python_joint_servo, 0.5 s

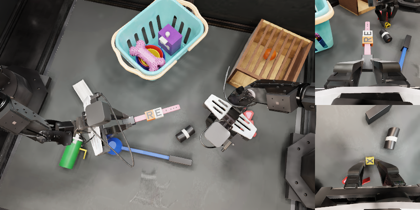R joints -21 7 42 29 43 -106, 45 -159 12, -30 16 -94, 45 89 1, 39. L joints -22 4 54 99 42 -138, 1 91 72, 41 -71 -58, -86 -50 1, 23. Camera -115 -29 700, 28 8 -96, 24 -97 -1
right.servo_j([-0.366, 0.123, 0.735, 0.502, 0.743, -1.850])
right.gripper.move(0.039)
left.servo_j([-0.377, 0.067, 0.950, 1.735, 0.725, -2.403])
left.gripper.move(0.023)

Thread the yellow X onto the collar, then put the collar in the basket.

right.servo_j([-0.366, 0.085, 0.724, 0.477, 0.789, -1.816])
right.gripper.move(0.000)
left.gripper.move(0.000)
